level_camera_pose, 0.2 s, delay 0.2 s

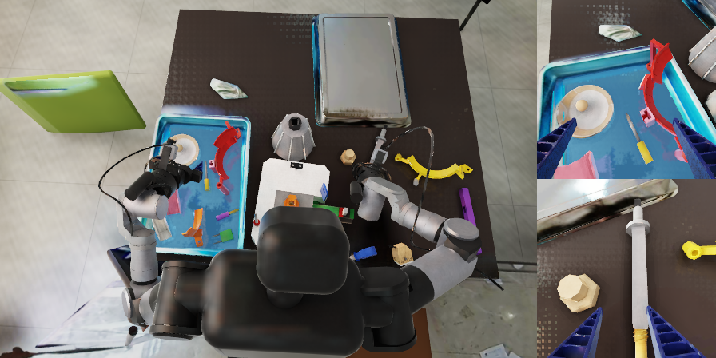R 356 1264 528, 20 68 71, 94 9 -34, 48. L -280 1122 496, 25 58 78, 95 -1 -30, 103. Camera 1341, -1 94 35, 100 1 0
R589816382520568571594509466048 L430781374525558578595499470103

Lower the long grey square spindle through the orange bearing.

R592820383525566571593504464050
